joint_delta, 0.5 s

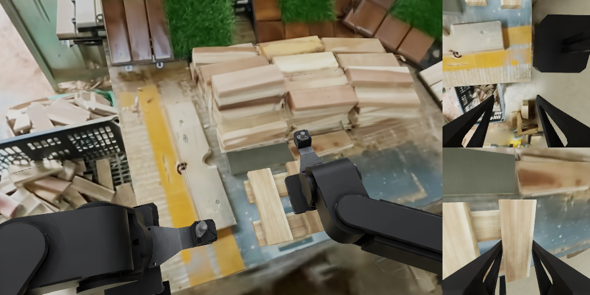R joints -56 12 84 -65 -57 -58 75, 517 -105 31, 15 -24 -96, -1 -97 24, 48. L joints 59 -41 -71 77 58 -55 -66, 452 207 115, 0 -20 -98, -100 -2 0, 72. Camera 392 173 583, 41 -21 -89, -23 -97 12

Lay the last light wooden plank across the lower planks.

R469507524466489473532515 L500500500500500500500501
